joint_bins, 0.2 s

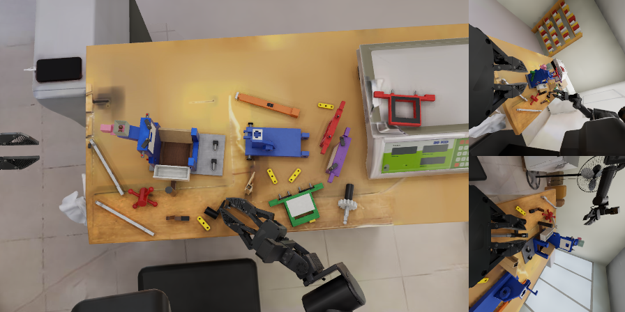R joints 61 -45 -25 -141 -18 -3 26, 301 -175 59, 63 70 -34, 78 -57 26, 27. L joints -40 72 -32 -89 48 -18 -80, 439 255 218, 6 -92 -39, -90 12 -41, 29. Camera 206 -187 1113, 21 -1 -98, -6 -100 0

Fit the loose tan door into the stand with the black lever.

125 126 131 128 128 130 126 64 128 128 128 128 128 128 128 73
